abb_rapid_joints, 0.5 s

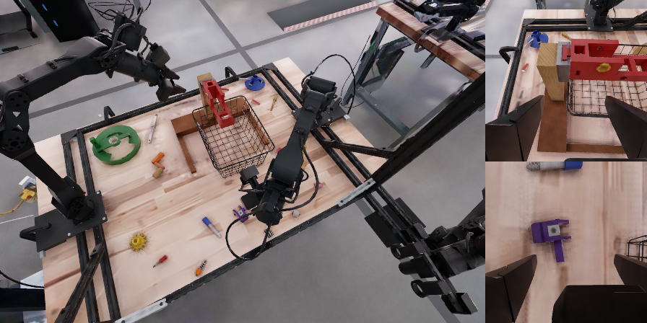R joints 38 131 107 -60 27 30, -224 -42 69, 29 35 -89, 95 4 32, 78. L joints 28 98 94 -42 21 20, 159 16 264, -2 -73 -68, -100 2 0, 61. Camera -445 102 774, 44 -23 -87, -46 -89 1
T_ROB_R: MoveAbsJ [37.7,130.6,107.2,-59.6,27.1,30.4], vmax, fine, tool0;
T_ROB_R: g_MoveTo 78.0;
T_ROB_L: MoveAbsJ [27.5,98.2,93.6,-41.7,20.9,19.8], vmax, fine, tool0;
T_ROB_L: g_MoveTo 61.2;

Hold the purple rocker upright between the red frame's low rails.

T_ROB_R: MoveAbsJ [39.2,135.9,110.9,-61.5,26.4,25.7], vmax, fine, tool0;
T_ROB_R: g_MoveTo 77.4;
T_ROB_L: g_MoveTo 62.3;
